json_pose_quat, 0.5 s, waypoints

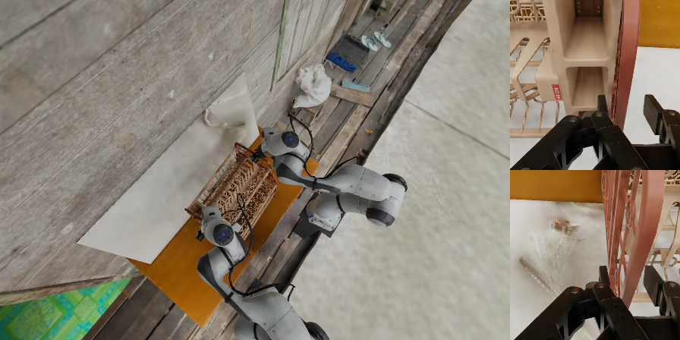R 437 -238 460, 47 4 -88, -6 100 1, 39. L 409 177 458, 44 1 -90, -6 100 -1, 40. Camera 119 186 1576, 22 -30 -93, -80 -60 0
{"right": {"position": [0.437, -0.238, 0.460], "rotation": [0.240, -0.028, 0.970, 0.012], "gripper": 0.039}, "left": {"position": [0.409, 0.177, 0.458], "rotation": [0.227, -0.029, 0.974, 0.000], "gripper": 0.040}}

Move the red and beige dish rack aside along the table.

{"right": {"position": [0.436, -0.237, 0.456], "rotation": [0.240, -0.027, 0.970, 0.007], "gripper": 0.000}, "left": {"position": [0.413, 0.179, 0.454], "rotation": [0.240, -0.027, 0.970, 0.007], "gripper": 0.000}}
